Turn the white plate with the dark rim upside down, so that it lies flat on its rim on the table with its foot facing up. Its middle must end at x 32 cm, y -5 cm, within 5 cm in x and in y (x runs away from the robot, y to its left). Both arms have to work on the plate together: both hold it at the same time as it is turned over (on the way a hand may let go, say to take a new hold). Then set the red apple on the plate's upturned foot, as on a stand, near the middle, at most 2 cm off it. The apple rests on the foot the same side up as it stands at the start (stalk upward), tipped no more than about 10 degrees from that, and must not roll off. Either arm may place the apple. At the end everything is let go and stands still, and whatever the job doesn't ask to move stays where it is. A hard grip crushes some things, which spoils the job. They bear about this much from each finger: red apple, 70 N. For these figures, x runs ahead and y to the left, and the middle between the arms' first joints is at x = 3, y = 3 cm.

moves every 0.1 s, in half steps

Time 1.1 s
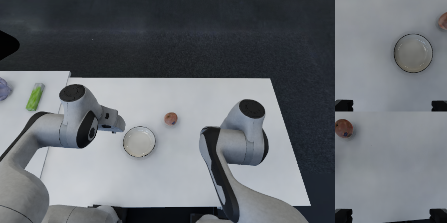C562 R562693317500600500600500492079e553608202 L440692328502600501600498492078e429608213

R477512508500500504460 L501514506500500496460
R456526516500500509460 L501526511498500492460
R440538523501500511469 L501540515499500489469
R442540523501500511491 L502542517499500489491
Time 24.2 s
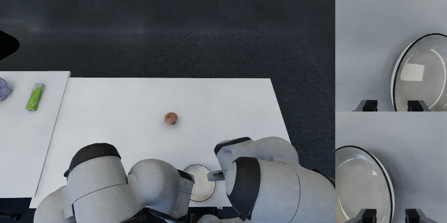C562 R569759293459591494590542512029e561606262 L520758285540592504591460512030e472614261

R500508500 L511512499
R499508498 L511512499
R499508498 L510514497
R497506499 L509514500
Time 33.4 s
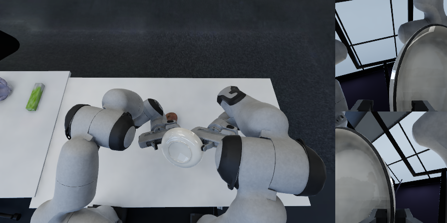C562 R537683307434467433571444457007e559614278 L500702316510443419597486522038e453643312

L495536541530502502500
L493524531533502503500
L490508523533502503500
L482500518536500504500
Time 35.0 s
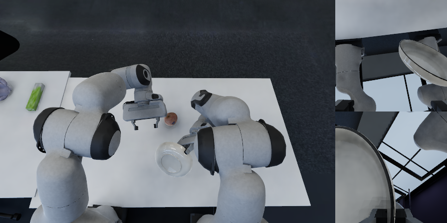C562 R523708309445477420551415490008e549626292 L480707338511532406598483505076e446624299

R465564507487476475492 L449494536536500504500
R474558507487476475492 L453502536536502504500
R480554508486478473492 L457510538536502504500
R483552507486478473492 L458510540536500504500
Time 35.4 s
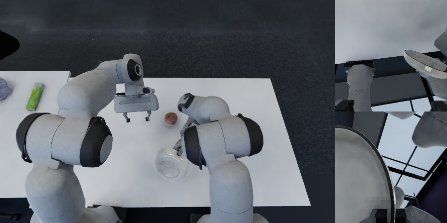C562 R517720310455477414534406507008e542635299 L471707347509556418599485501076e443618292

R482552505486476473492 L456506541536500504500
R485550506489476474492 L457510543536502504500
R489546506489478474492 L460514544534502505500
R495534503493488486492 L465516545534500505500
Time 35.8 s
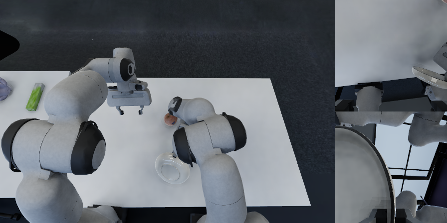C562 R514730311465477409514403519008e536644304 L462709357507576436599488497076e441614287

R499522503 L465518545536500504500
R501514502 L469518544536502504500
R501512502 L470520543536502504500
R500510500 L476524544536500504500
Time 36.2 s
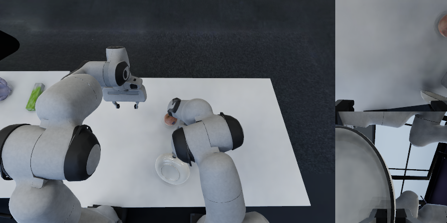C562 R514733311465477409513403519008e535646305 L456713368505591459599492494076e439611283

R500510500 L479526542537500506500
R501506502 L485526540537500506500
R501504502 L490526537536500504500
L494530532536500504500
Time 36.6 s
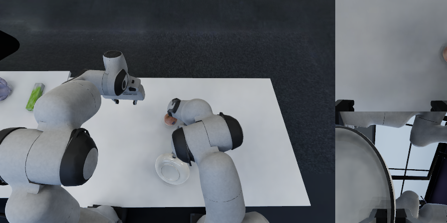C562 R514733311465477409513403519008e535647305 L453718377503599485600496493076e439610280

L496530527534500505500
L500518513521500505500
L505514506508500503500
L506514508
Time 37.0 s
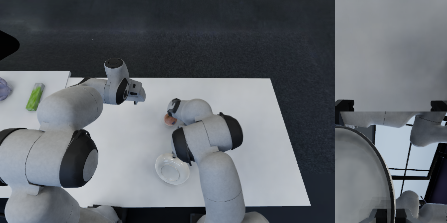C562 R514734311465477409513403519008e535647305 L454722380501600498600499492076e439610280

L509520509
L508520507
L508510507
L507508505502500499500
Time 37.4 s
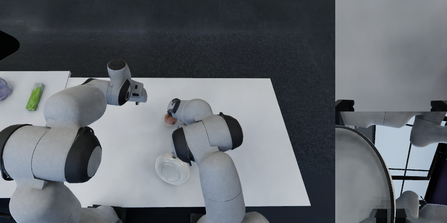C562 R514734311465477409513403519008e535647305 L455725381501600498600499492076e440611283

L508512507
L507514505
L505510504
L502502504
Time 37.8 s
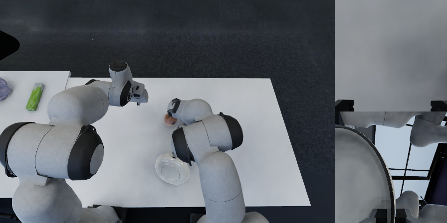C562 R514734311465477409513403519008e535647305 L456728382501600499600499492076e441612284

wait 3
R500502500
R500504500
R500504500500500500515
R500502500500500500515
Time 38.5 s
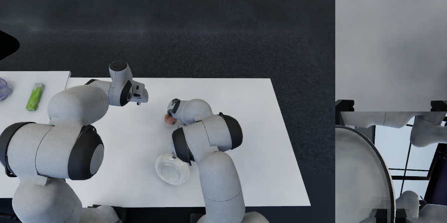C562 R514734311465476409514403520015e535648305 L456728382501600499600499492076e441612284

R500500500500500500514
R499504498
R499504498
hold
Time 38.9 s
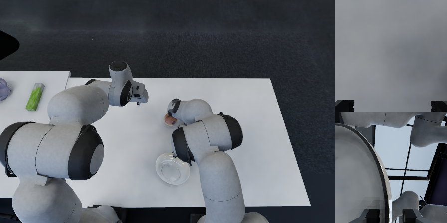C562 R514734311465477409514403520023e536647305 L456728382501600499600499492076e441612284

hold
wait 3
R503498505508510494506
R508494511515520485506
R513492511528518488512
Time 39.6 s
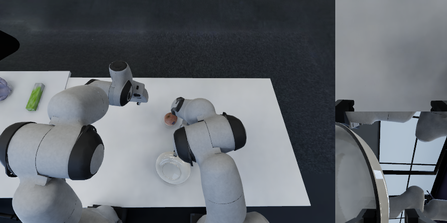C562 R515734313456487411509401511029e537643303 L456728382501600499600499492076e441612284

R510496506534506496508
R505506502537498506512
R508508498534498514509
R517508498532498515513
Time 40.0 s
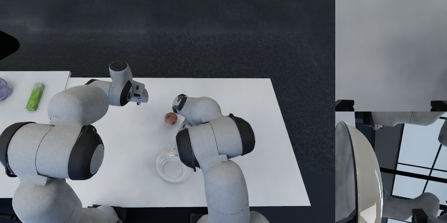C562 R517736314456508411514402484044e538634298 L456728382501600499600499492076e441612284

R518506500532498515508
R515508499533496516514
R518510500532496517510
R523518501529494521517
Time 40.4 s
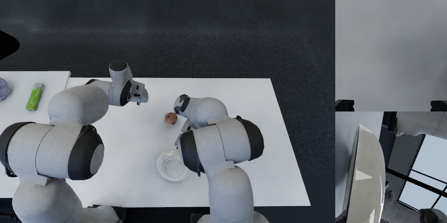C562 R521738314457524413527412462061e540629294 L456728382501600499600499492076e441612284

R527522504527492522511
R527530508527490522513
R524532508527490522507
R521536509527488522505
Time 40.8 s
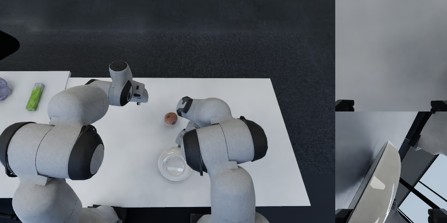C562 R526745316458534416545427448076e542628294 L456728382501600499600499492076e441612284

R523540510527488522500
R519540510527488522500
R518538509527486522500
R514534506526484520500
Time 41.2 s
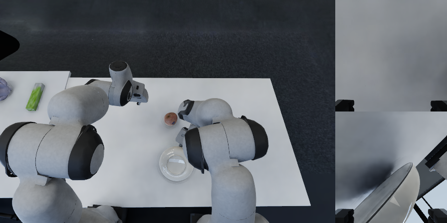C562 R530753318460545420561447440076e543630295 L456728382501600499600499492076e441612284

R513532507526484520500
R511530508526484520500
R514530509525484518500
R512530510525484518500
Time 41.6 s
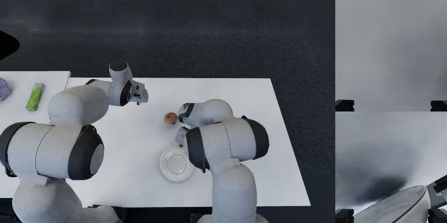C562 R533760320463554425574469441076e544630296 L456728382501600499600499492076e441612284

R512530510525482518500
R510530511525480518500
R510530511524480519500
R508530511524480519500
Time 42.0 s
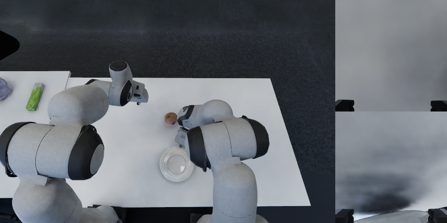C562 R534767322465563430586491449076e544631297 L456728382501600499600499492076e441612284

R509530513524480517500
R510516519515488508500
R511502521
R519494537
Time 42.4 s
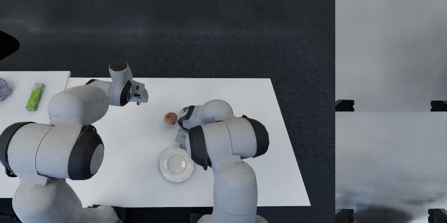C562 R537770326467567434589500455076e545632298 L456728382501600499600499492076e441612284

R525494548
R526482536508496498500
R523468517518490495500
R525458496528488492500 L524504499
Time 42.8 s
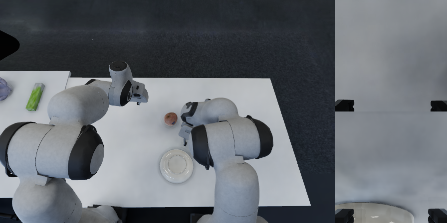C562 R542766333471574439591502459076e547629296 L457728382501600499600499492076e441612284

R532458488531488490500 L550510496
R538466482528488492500 L570514495
R537466481523490492500 L568516496
R530470484520492494500 L557514497
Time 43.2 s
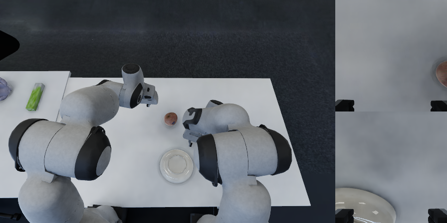C562 R549758330480585452594504467076e549618284 L470730381501600499600499492076e445614286

R535466480520490494500 L559516496
R539464475521490493500 L563518496
R540464477521492493500 L560516498
R540462472520492494500 L560518498
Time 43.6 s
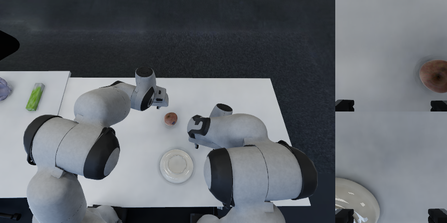C562 R557751326486592465597505474076e553610271 L484734380501600498600499492076e450617288

R546460471520490494500 L560520498
R544460472520490494500 L560520498
R544458472520492494500 L560524498
R547458473520492494500 L558524499
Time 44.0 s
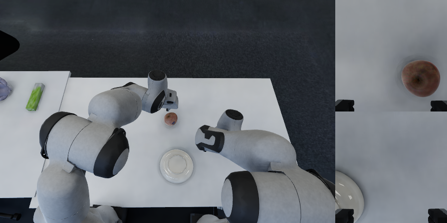C562 R566742321492597477598504482076e559604255 L496739379501600498600499492076e455620291

R547458473520492494500 L555526498
R545458470518492495500 L553532497
R541462474516494496500 L545534499
R536466479513496495500 L538532500
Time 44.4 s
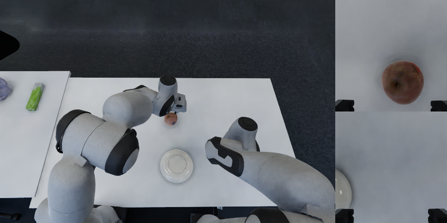C562 R575734316496599490599503488076e564602238 L507745378501600498600499492076e461625294

R528472485512496496500 L530524502
R521480489508496498500 L516518501
R518484491506496499500 L507518501
R516486492505498497500 L504518500
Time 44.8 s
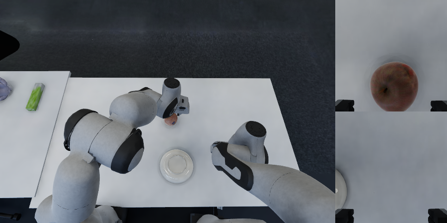C562 R580730314498600496600501490076e565602228 L510750378501600498600499492076e463628296

R511488492505498497500 L507514501
R510490493 L507510501
R511490494504498500500 L505510502
R511490494 L503510501
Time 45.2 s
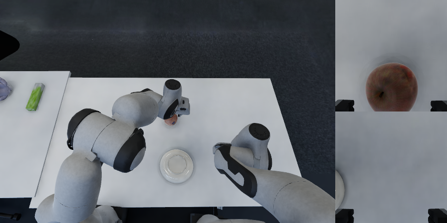C562 R582727313499600498600501492076e565602224 L511752378501600498600499492076e464630297

R510490493504498500500 L504510500
R506494495 L504506500
R504496498
hold
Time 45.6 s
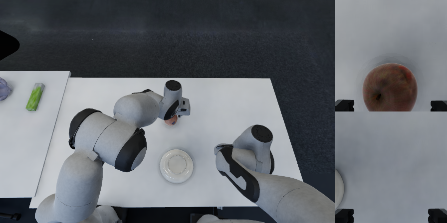C562 R582726312499600500600501493076e565603221 L512754378501600499600499492076e465631298

hold
hold
L498506501
L498512501
L498516501
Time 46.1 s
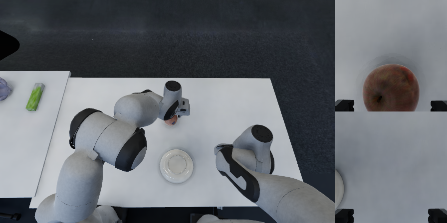C562 R583726312499600500600501493076e565603221 L512755378501600499600499492076e465631298

L498512501
L498508501
L499510503
L499516503
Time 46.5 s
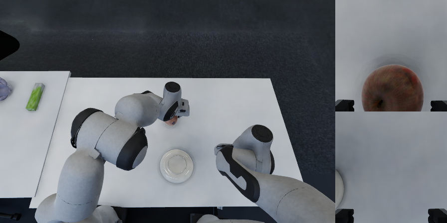C562 R583726312499600500600501493076e565603221 L511757378501600499600499492076e465633299

L501514502
L500510500
L500510500
L500514500
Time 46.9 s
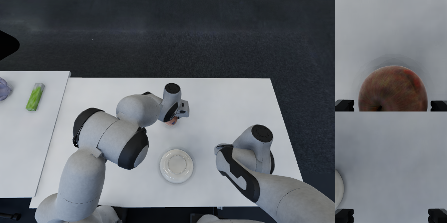C562 R583726312499600500600501493076e565603221 L511760378501600499600499492076e466634300

L501512502
L501506502
L501504502
L500506500
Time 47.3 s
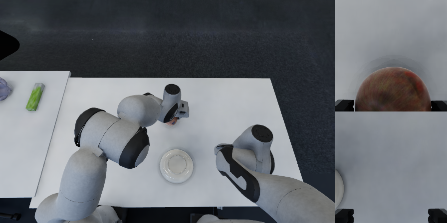C562 R583726312499600500600501493076e565603221 L511761378501600499600499492076e466635301

L500504500
L500502500503500501495
L500500500503500501495
L500500500500500500495
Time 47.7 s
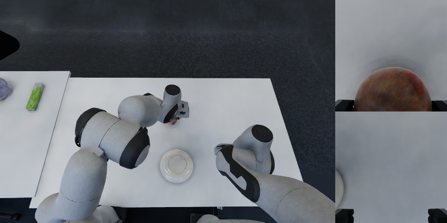C562 R583726312499600500600501493076e565603221 L511761378500600500600500492076e466635301

L500500500500500500507
hold
hold
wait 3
L500478496
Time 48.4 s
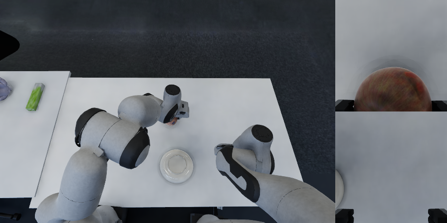C562 R583726312499600500600501493076e565603221 L511761378500600500600500492076e466634300

L502456490
L505428457
L507418427
L507442415
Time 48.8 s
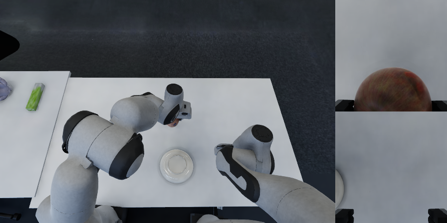C562 R583726312499600500600501493076e565603221 L513748368501600499600499492076e464625292

L505468427
L502482440
L500488462
L504484455
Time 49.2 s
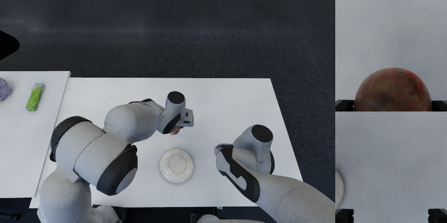C562 R583726312499600500600501493076e565603221 L514744356500600499600499492076e462618283

L505488445
L508488426
L505486450
L503490458
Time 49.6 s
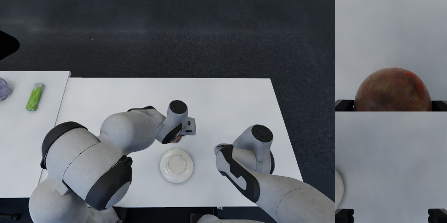C562 R583726312499600500600501493076e565603221 L516742344500600499600500492076e460614277

L503496449
L508498426
L507494449
L503498458
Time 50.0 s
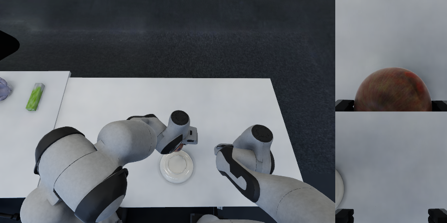C562 R583726312499600500600501493076e565603221 L517742333500600499600500492076e459611272

L504502451
L508504426
L505500450
L502508465
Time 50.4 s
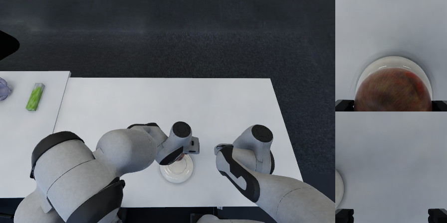C562 R583726312499600500600501493076e565603221 L518744321500600499600500492076e458610268

L502516470
L505520459
L507514465
L502508478
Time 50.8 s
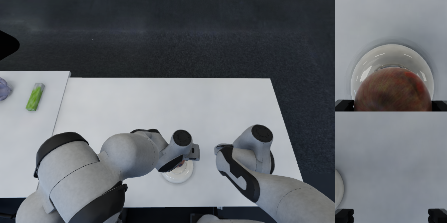C562 R583726312499600500600501493076e565603221 L519747314500600499600500492076e460610268

L502508483
L503504489
L502506495
L500508500
